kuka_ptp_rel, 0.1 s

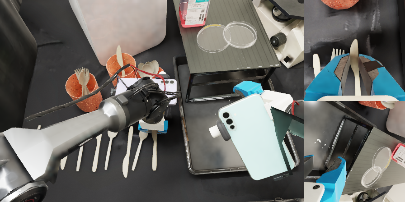R joints 10 48 -48 0 58 31, 261 -233 195, 62 10 -78, 70 37 61, 45. L joints -49 106 -74 7 54 91, 269 -14 12, 17 -5 -98, -17 -98 2, 15. Camera 3 -7 715, 46 -1 -89, -7 -100 -3

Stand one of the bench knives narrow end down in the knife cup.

L: PTP_REL {A1 -0.03, A2 -0.59, A3 -1.15, A4 -0.05, A5 1.71, A6 0.19}
L: GRIP(4.7)
